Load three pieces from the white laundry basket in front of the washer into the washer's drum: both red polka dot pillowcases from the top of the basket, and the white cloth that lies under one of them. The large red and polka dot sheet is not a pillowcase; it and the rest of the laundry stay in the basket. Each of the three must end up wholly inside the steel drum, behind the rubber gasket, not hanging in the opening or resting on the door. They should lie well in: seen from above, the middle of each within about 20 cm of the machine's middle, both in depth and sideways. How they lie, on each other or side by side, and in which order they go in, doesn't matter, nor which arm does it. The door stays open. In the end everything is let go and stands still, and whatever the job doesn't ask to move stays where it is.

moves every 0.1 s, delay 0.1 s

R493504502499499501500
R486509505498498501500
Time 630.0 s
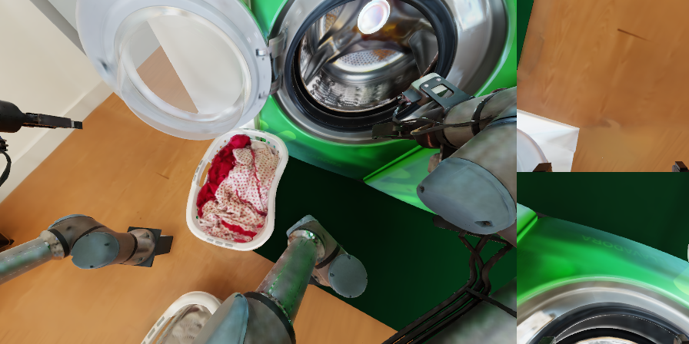C569 R580599311506588548401500511087 L344602334506589546401501511087

R468520511496496503500
R453531516494494505500
R435542520492492506500
R421550523490490507500
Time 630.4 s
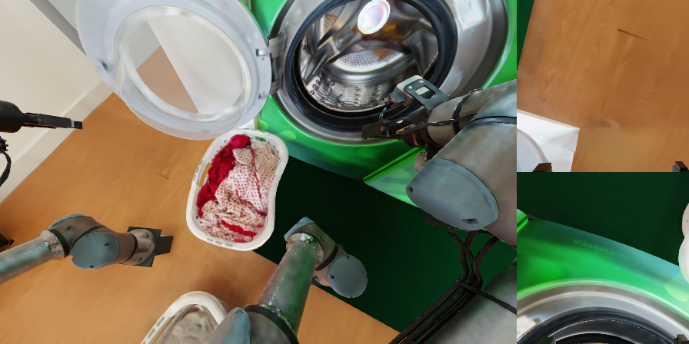C569 R572604313501590545400498507087 L344602334506589546401501511087

R411555520489489506500
R405558516489488506500
R401559508489488504500
R399559501489489503500
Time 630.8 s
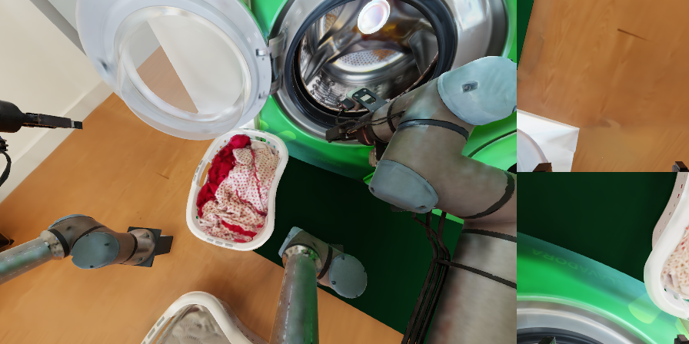C569 R551617318492593536400492499087 L344602334506589546401501511087

R399558493489489502500
R399558486489489501500
R401557477490489499500
R402557471490489498500
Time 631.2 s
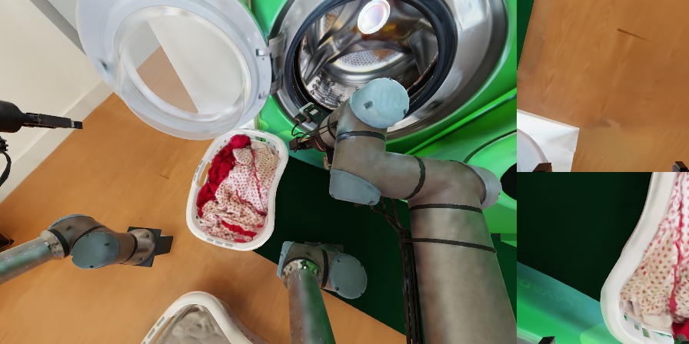C569 R526631317488596527401490490087 L344602334506589546401501511087

R405556462491490497500
R407556456492490496500
R411555448492490496500
R415555443493490495500
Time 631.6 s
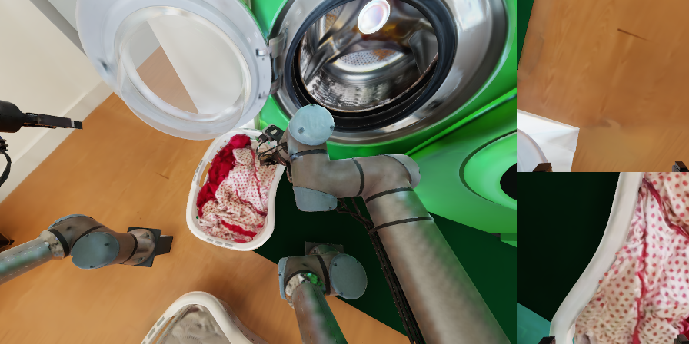C569 R503645308488598518402492482087 L344602334506589546401501511087

R420554435494490494485
R424554430495490494485
R429553424496490493473
R433553420497490493473
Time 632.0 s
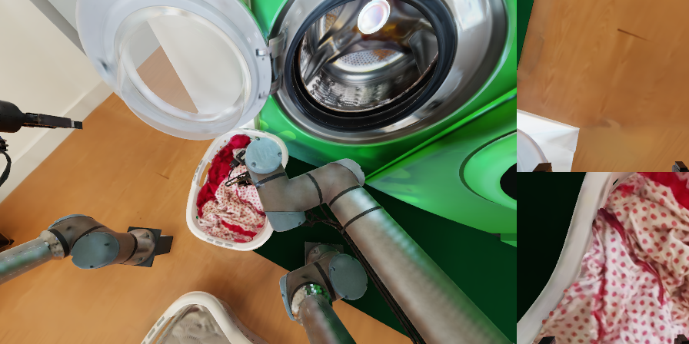C569 R484658293491599512404495474078 L344602334506589546401501511087

R433555423497490493474
R432557426497491494479
R431557440497492496488
R430558452497493497491
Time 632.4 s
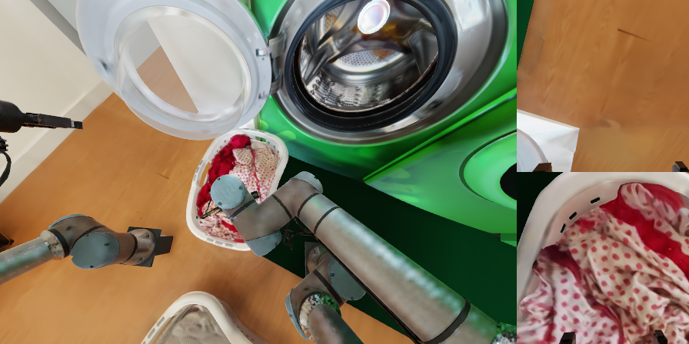C569 R467671275496599509406499467055 L344602334506589546401501511087

R440549466497495498500
R450540477498497499500
R466527486
R479516492
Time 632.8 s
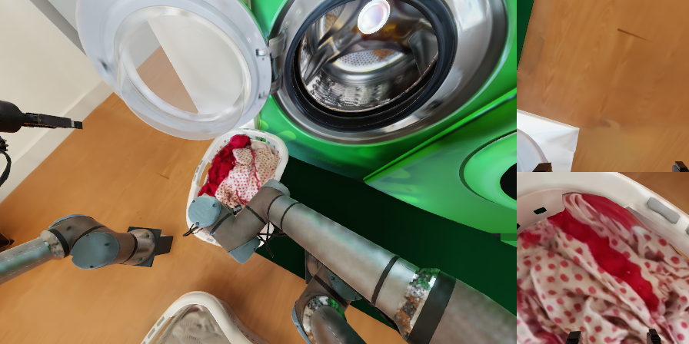C569 R453682267497600507407500463052 L344602334506589546401501511087

R488509496
R494504498
R497502499
R498501500
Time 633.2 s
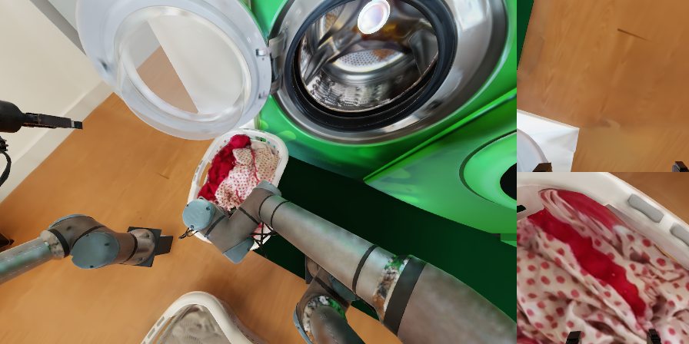C569 R451684266497600507407500463052 L344602334506589546401501511087

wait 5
R500509501
R500518502
R499537504500499500500
R499554505
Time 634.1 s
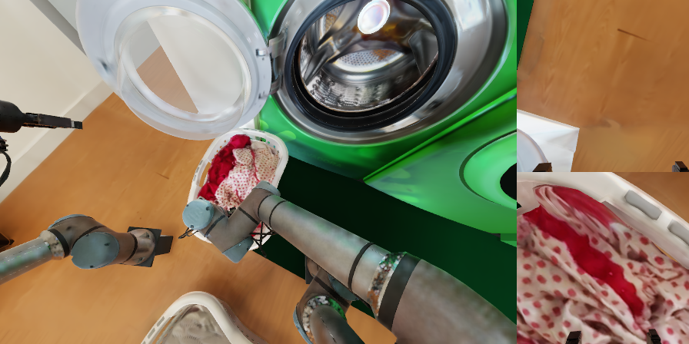C569 R450687267497600507407500463052 L344602334506589546401501511087

R499557505
R499555505
R500546503
R500538502
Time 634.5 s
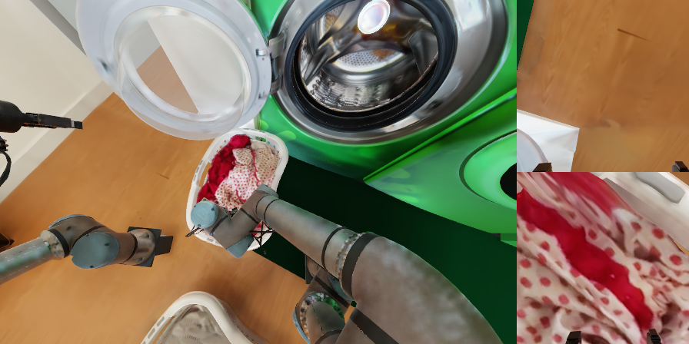C569 R449700268497600507408500462052 L344602334506589546401501511087

R500526501500499500460
R501517501500499500460
R501510500500499499460
R502506500
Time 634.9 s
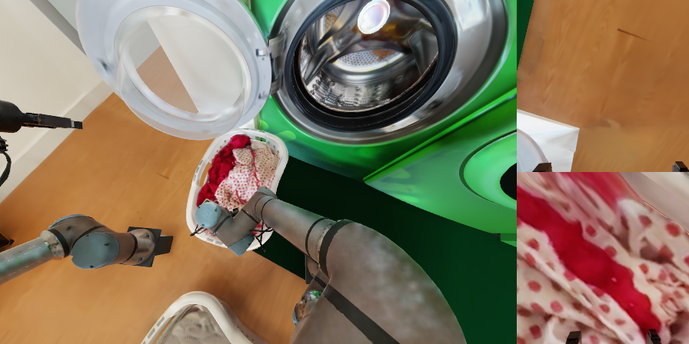C569 R449705269496600507408499461042 L344602334506589546401501511087

R502504499499500499460
R502502499499500499473
R501502499499500500487
R501501499500500500488
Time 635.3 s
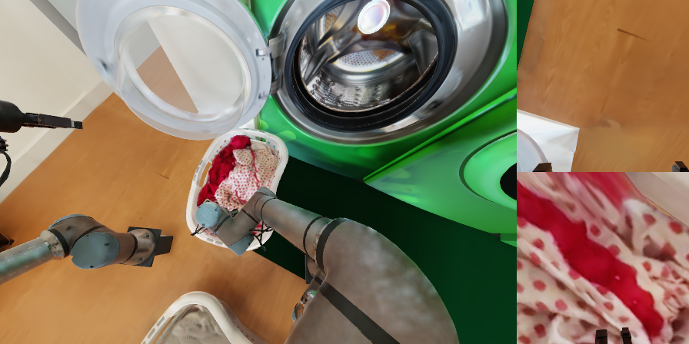C569 R449706269497600507408500461010 L344602334506589546401501511087

R501501499500500500491
R501501499500500500491
R502501499500500500491
R502501499
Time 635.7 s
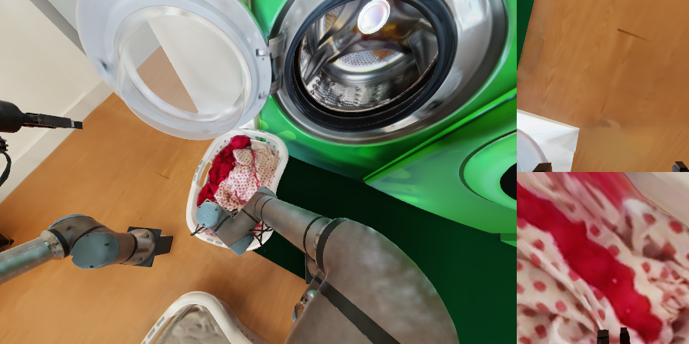C569 R449706269497600507408500461009 L344602334506589546401501511087

R502501499
R502501499
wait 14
R501493499
R502485498
R505469499500499498491
R507455502501499498491
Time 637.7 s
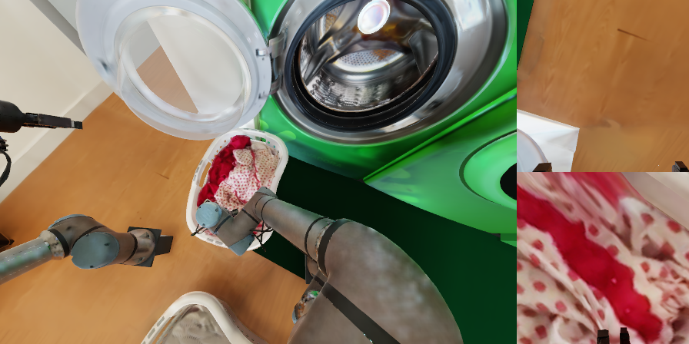C569 R450704268497600506408500461009 L344602334506589546401501511087

R513436507504497496491
R520421512506496494491
R526408517508495492491
R530400519509495491491
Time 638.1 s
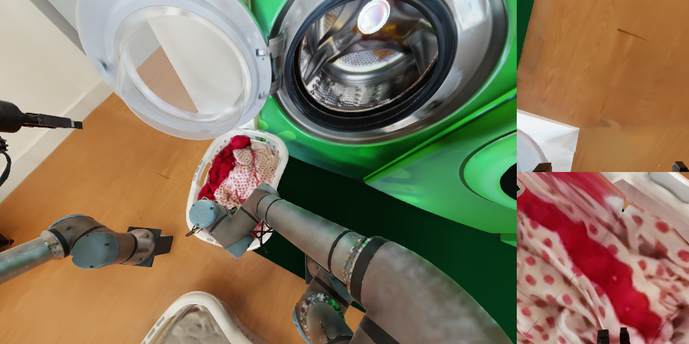C569 R453689270500600509409504459009 L344602334506589546401501511087

R534398526510493491491
R537399532512492492491
R541406545515489493491
R544414556518487495491
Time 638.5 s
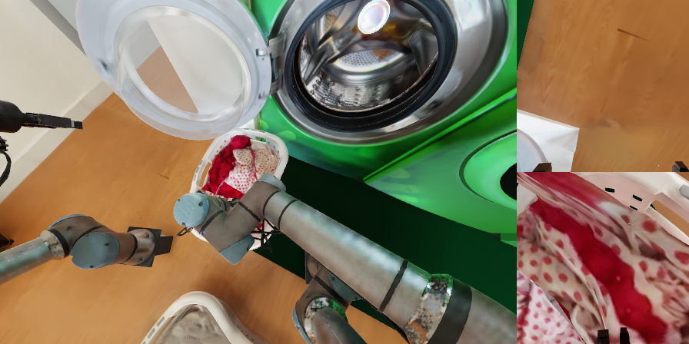C569 R461665277507598518412515455009 L344602334506589546401501511087

R547427570520484496491
R548437580523483498491
R552446585524482497491
R556451587526481496491
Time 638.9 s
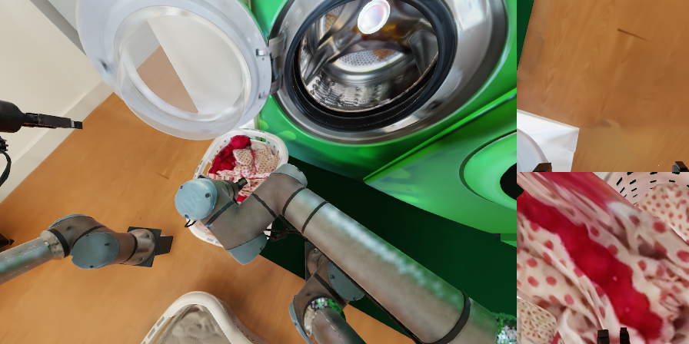C569 R471648294505593536419525447009 L344602334506589546401501511087

R563453583527482493491
R569452579527482490491
R576450571528484486491
R581448565528486483491
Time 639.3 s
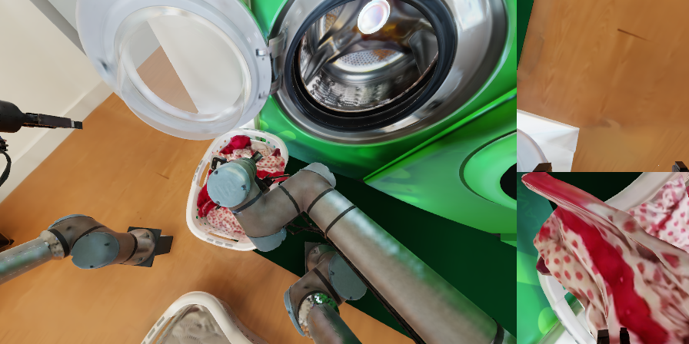C569 R486636315503583556430542442009 L344602334506589546401501511087

R586446555528489479491
R590445547528491476491
R594444536526493473491
R596442527525495470491
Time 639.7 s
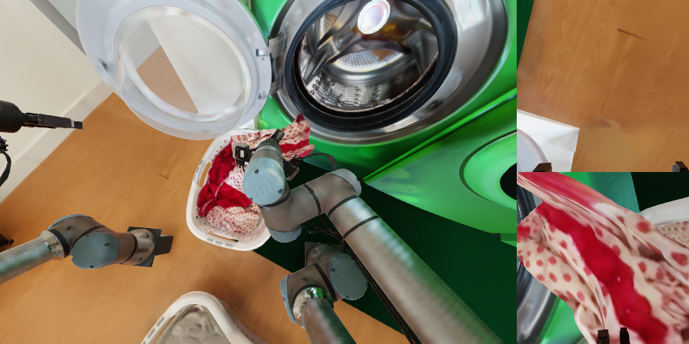C569 R507624328509566574445565449009 L344602334506589546401501511087

R598442516524498467491
R599441508523501464491
R595444501521503465491
R590447496519504466491
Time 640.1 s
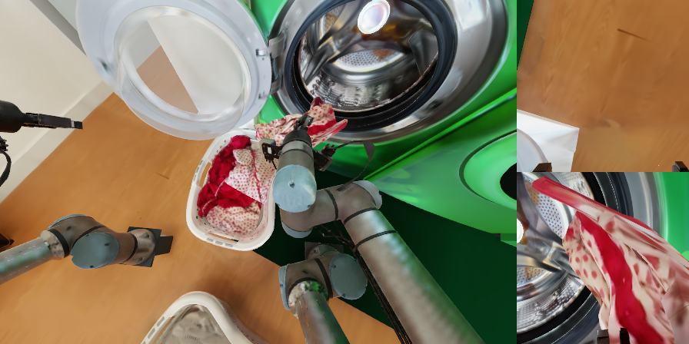C569 R530609333523545586467587463009 L344602334506589546401501511087

R573457494515504472491
R558466494512503477491
R538477495508502485491
R523486496505501490491
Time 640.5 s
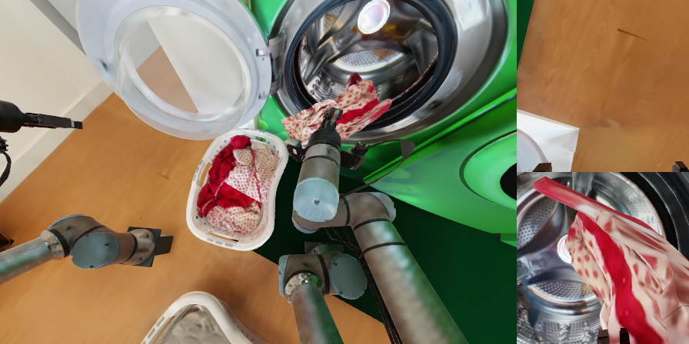C569 R547599332534528590486596475009 L344602334506589546401501511087

R512493498503501495491
R506497498501501497491
R503499499
R502500499
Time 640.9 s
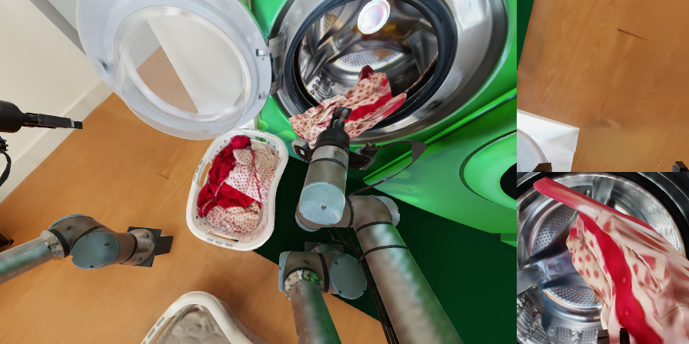C569 R550597331536524590491597478009 L344602334506589546401501511087

hold
hold
hold
hold
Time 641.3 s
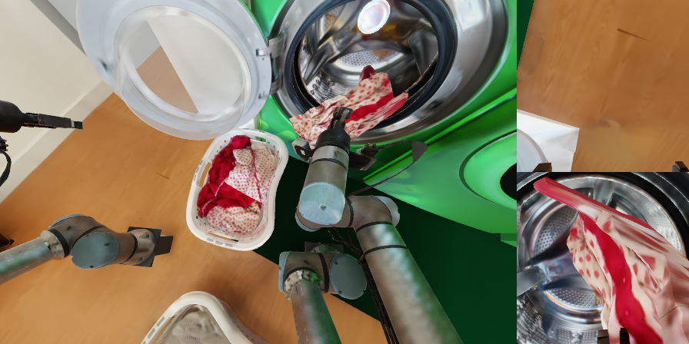C569 R550598331536525590491597477009 L344602334506589546401501511087

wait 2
R503501508
R507501516501501500491
R518502537501503500491
R527502555502505499491
R538503574503507499491
R545504588503508499491
